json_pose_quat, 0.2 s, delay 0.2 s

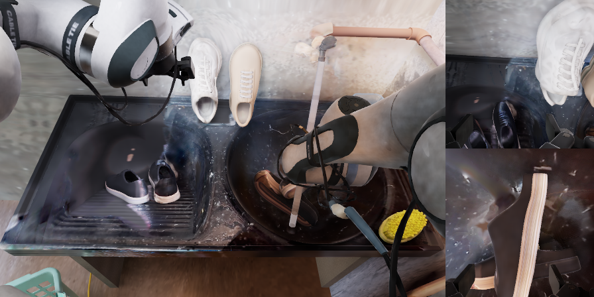R 474 -269 -29, 20 -1 -98, -80 -58 -16, 89. L 569 137 231, 43 3 -90, 4 -100 -1, 89. Camera -2 7 707, 61 -2 -79, -1 -100 2
{"right": {"position": [0.474, -0.269, -0.029], "rotation": [0.041, -0.884, 0.457, -0.093], "gripper": 0.089}, "left": {"position": [0.569, 0.137, 0.231], "rotation": [0.011, -0.976, -0.016, -0.219], "gripper": 0.089}}

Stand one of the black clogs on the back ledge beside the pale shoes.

{"right": {"position": [0.478, -0.268, -0.052], "rotation": [0.043, -0.871, 0.482, -0.088]}}
